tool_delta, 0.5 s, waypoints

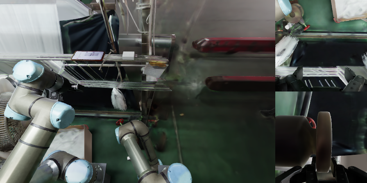R -63 1135 398, -26 3 96, -7 -100 1, 33. L -365 543 462, 0 88 48, -100 -3 4, 88. Camera 1341, -2 77 63, 100 2 0

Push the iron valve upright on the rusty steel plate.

R497498498499499504501
